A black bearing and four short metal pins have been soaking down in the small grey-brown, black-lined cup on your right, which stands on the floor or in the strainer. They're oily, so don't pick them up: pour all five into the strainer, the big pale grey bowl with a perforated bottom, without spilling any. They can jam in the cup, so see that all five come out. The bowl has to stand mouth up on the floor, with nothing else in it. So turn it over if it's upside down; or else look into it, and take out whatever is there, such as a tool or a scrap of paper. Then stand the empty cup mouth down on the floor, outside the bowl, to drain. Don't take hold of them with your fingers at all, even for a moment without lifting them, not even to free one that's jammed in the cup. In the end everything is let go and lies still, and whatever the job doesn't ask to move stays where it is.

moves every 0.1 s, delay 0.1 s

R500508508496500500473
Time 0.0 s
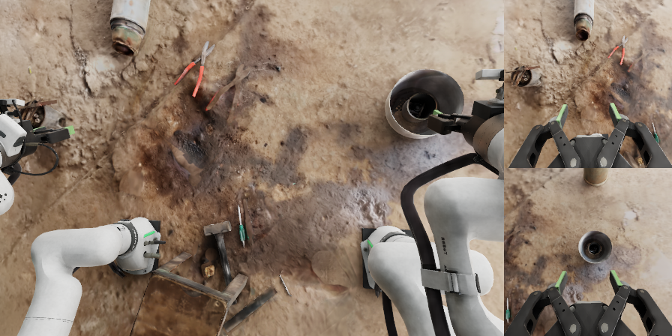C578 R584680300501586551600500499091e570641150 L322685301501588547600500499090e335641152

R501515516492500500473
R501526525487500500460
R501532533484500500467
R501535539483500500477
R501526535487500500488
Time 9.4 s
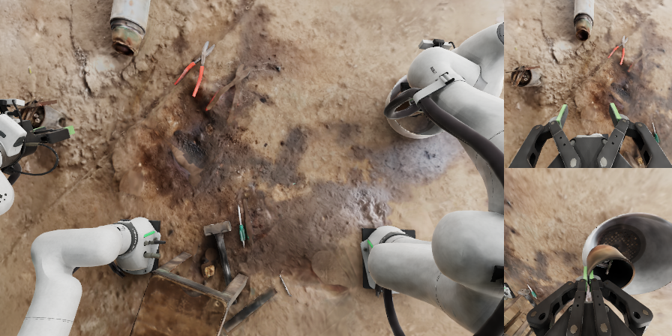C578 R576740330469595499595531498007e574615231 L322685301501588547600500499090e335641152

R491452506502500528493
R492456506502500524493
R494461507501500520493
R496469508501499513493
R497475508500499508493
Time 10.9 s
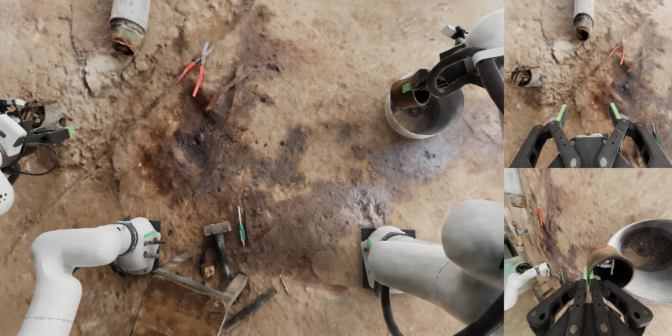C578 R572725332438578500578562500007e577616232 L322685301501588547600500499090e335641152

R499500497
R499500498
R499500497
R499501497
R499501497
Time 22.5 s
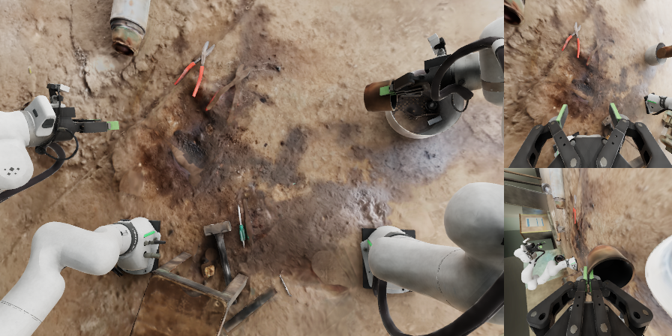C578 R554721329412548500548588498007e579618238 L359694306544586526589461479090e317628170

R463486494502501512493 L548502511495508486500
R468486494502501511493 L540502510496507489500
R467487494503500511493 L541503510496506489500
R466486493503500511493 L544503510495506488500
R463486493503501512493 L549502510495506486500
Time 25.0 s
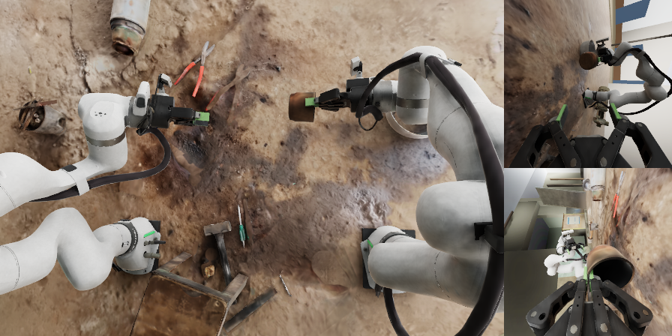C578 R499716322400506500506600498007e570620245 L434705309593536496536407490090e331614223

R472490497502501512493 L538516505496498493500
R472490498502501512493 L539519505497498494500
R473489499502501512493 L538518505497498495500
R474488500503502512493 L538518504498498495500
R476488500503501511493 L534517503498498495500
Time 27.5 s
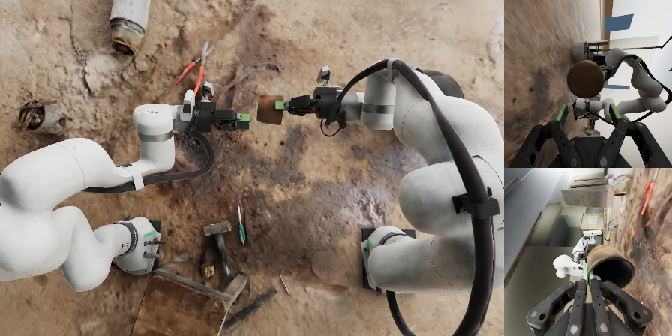C578 R478712320401483501483599499007e565625253 L461718310597523498523403498090e356621237

hold
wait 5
L505501502
L511503503499501499500
L521507505
L527511506499502500500
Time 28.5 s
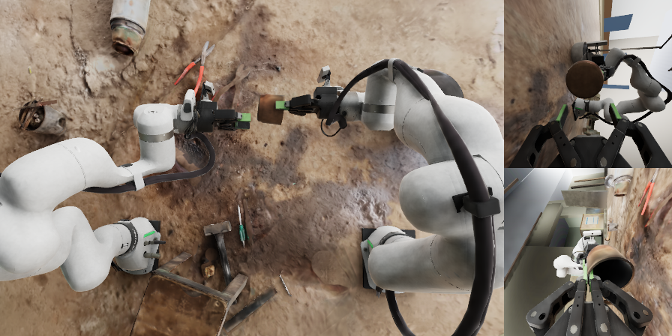C578 R479712320401483501483599499007e566625254 L462718310597522498522403498090e357621237

L527513506499502501500
L525512506
L522510507
L518507507
L515506506
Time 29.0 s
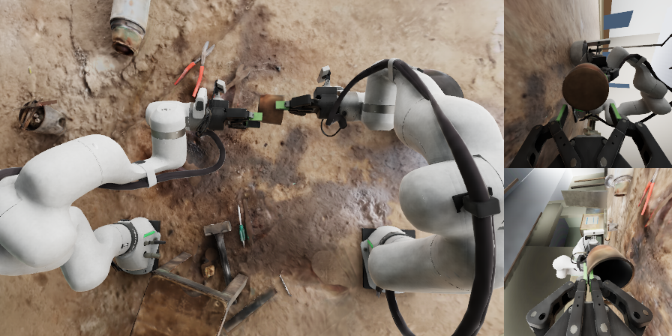C578 R479712320401483501483599499007e566625254 L470721311597522496522403497090e363624240

L511505507
L509504509
L507503510
L505503510497500501500
L503503510497500501500
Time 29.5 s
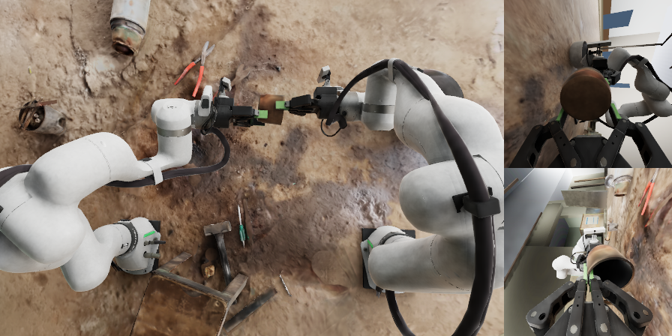C578 R479712320401483501483599499007e566625254 L473722313597522496522403497090e366626241

L501503508
L500502507
L499501505
L499501504
L499501504
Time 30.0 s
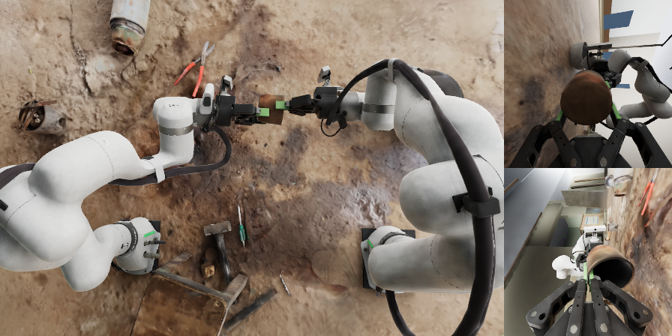C578 R479712320401483501483599499007e566625254 L474722315597522496522403497090e367627242

L499501504
L498501503
L499501502
hold
hold
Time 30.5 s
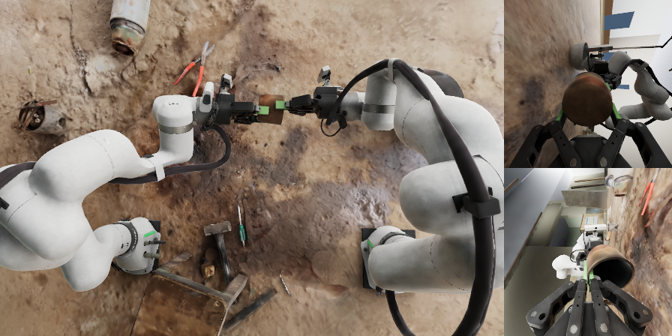C578 R479712320401483501483599499007e566625254 L474722316597523496523403499090e367627243

L500501498
L500501498
hold
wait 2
L500500499500500500460
L500500499500500500460
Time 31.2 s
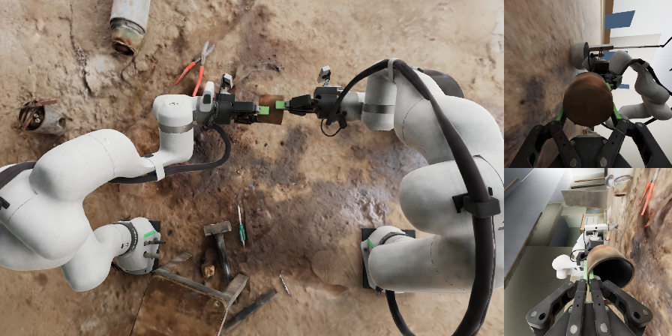C578 R479712320401483501483599499007e566625254 L474722316597523495523403499089e367627243

L499500499500500500460
L499500499500500500460
L499500500500500500460
hold
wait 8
R500500500500500499523
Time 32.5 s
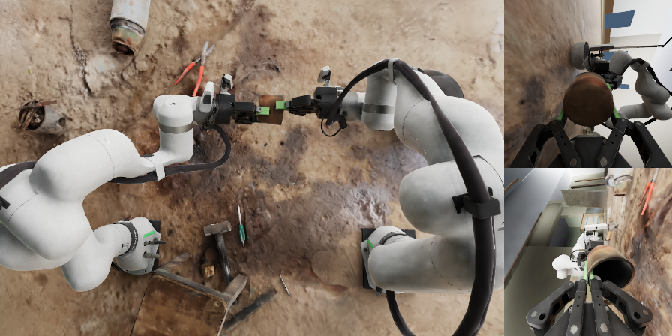C578 R479712320401483501483599499007e566625253 L474722316597523495523403499088e367627243

R500500500500500499523
R500501500500500499522
R501503500500500499512 L501497500
R501505500 L502494500
R502505501 L502494500
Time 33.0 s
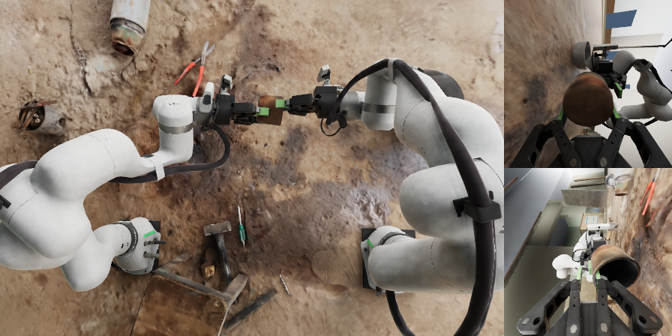C578 R478711320401484501484599500030e565624253 L473724316597524495524403500088e367628243

R502505501 L502494500
R501505501 L502494500
R501505501 L502494500
R501505500 L502494500
R501505500 L502494501
R500505500 L502494501
R507505500 L502494501
R514505500 L502494501
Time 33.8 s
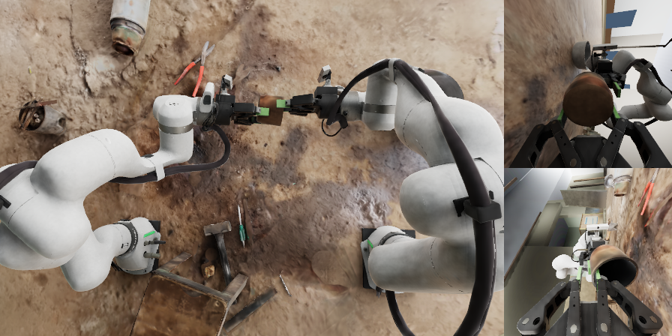C578 R479712320401484501484599499030e566624253 L473724315597524495524403500088e367628243

R527506501 L502494501
R538506501 L501496500
R543500498 L501500500500499501490
R544494495500500503500 L500503500500499504490
R541486491500500503500 L500511500501499511490
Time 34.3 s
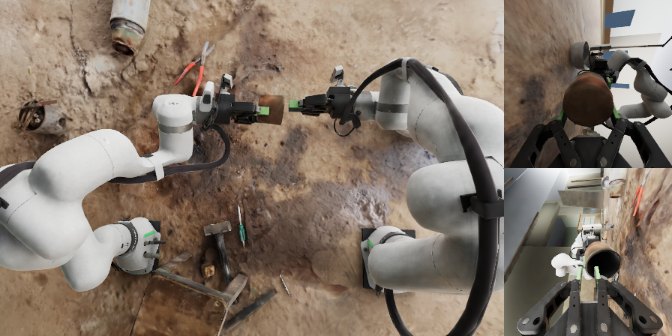C578 R490715320401487501487599499030e569624252 L474722316597523495523403499088e367627243

R537480487501500503500 L499518501501498519490
R530477487 L499523500501498525490
R524477487 L500523500501498527490
R514482490 L500524501501498528490
R507487493 L499525503501498528490
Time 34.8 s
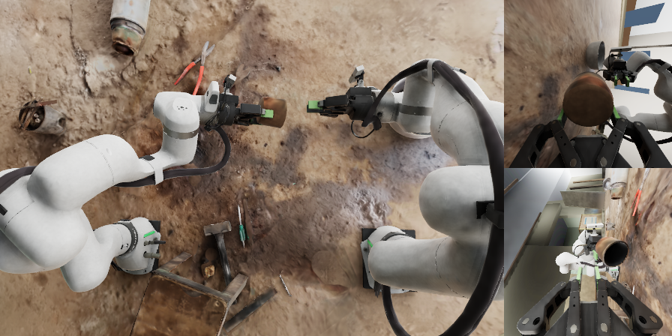C578 R502711318401486502486599500030e573622249 L474729315589545496545411499088e368626240

R502490495 L500526505502498528490
R501493496 L502528507502497529490
R501493497 L505531509502498529490
R501493497 L508534511503498529490
R501494498 L510537514503498529490
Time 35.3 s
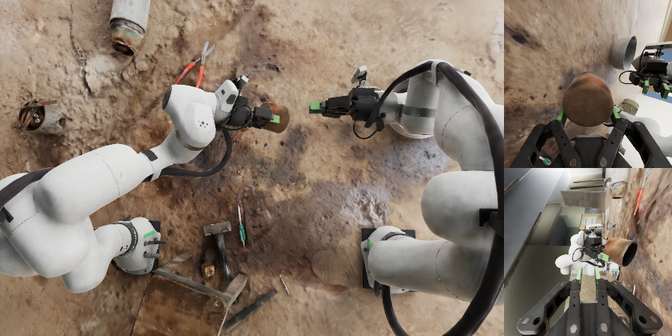C578 R503709316401485501485599500030e573621247 L474736313568573496573432498088e371627237

R501496499 L510538516504497529490
R501497499 L511539517504498529490
L511538516504498529490
L511540515503499530490
L511542516503499530490
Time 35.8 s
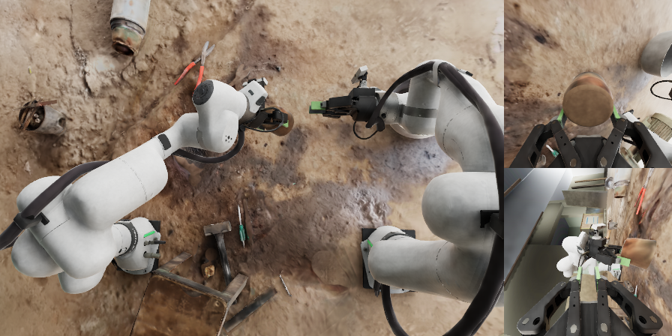C578 R504708316401484501484599500030e573621247 L477746313539592497592461499088e382634235

L510547516503500529490
L509548517504500526490
L507546516504500523490
L505542516504500518490
L503535515504500515490
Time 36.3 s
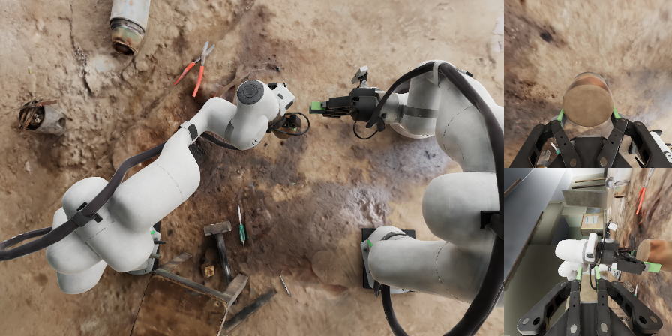C578 R504708316401484501484599500030e573621246 L480759313512599497599488499088e395647236

L500529515504501512490
L498521514503501509490
L496518513503501507490
L494517512502500506490
L493517512502500506490
